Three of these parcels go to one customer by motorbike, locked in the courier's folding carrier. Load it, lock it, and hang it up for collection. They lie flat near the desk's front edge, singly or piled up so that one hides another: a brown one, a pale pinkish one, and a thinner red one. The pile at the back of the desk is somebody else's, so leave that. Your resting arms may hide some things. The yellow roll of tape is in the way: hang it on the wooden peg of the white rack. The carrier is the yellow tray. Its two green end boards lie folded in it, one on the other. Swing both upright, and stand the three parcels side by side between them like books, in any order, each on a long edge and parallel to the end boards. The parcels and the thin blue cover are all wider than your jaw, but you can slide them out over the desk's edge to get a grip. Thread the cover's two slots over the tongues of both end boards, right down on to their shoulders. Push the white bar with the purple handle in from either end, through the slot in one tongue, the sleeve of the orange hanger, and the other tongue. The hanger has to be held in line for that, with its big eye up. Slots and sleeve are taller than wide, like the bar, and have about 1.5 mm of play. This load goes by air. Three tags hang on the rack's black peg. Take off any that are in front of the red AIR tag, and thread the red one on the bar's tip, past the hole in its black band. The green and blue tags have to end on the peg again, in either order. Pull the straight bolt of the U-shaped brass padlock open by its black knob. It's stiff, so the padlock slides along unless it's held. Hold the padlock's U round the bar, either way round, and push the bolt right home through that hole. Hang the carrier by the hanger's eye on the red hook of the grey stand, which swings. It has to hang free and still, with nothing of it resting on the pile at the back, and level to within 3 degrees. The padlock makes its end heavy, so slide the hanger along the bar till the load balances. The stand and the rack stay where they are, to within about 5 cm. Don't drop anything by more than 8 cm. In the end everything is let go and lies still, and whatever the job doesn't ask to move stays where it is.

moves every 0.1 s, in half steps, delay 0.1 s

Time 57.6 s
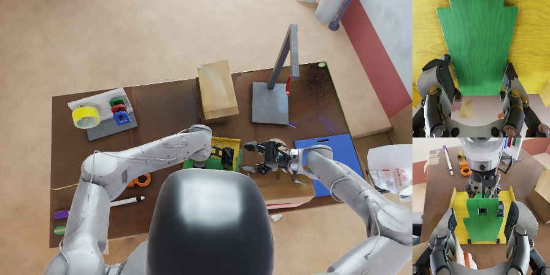C569 R533760331402518512512502599071e618701266 L499805334506600500489501401067e434713298

R500496503
hold
hold
R523482500496504495527 L500492500498498484490
R547466498494510492527 L499482498498498468490
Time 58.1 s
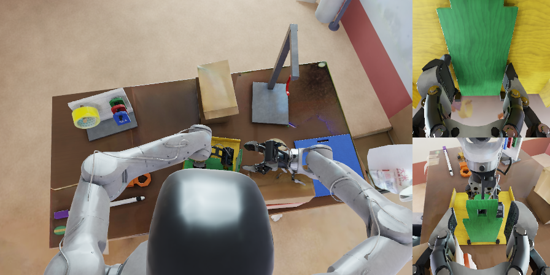C569 R534759331402519512513503599076e619700265 L499805334508600500489501401067e432713298

R547474504492518486517 L489478496497496464490
R531494504488524482500 L485478491497492464490
R518500501487524480500 L483478491497490464490
R516502500487524480500 L481478492497490464490
